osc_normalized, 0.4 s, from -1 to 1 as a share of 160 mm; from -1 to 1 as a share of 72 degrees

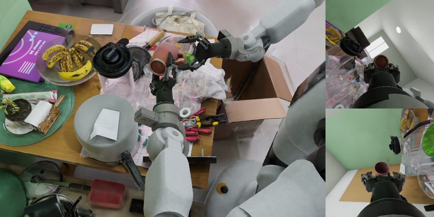R 469 -40 343, 62 76 19, -2 25 -97, 98. L 488 13 357, 55 -84 0, -47 -31 83, 73. Camera 178 520 1040, 27 -44 -85, -86 -52 0

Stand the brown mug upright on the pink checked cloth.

[0.077, 0.101, 0.024, 0.000, 0.000, 0.000, -0.92, 0.000, 0.000, 0.000, 0.000, 0.000, 0.000, 0.21]
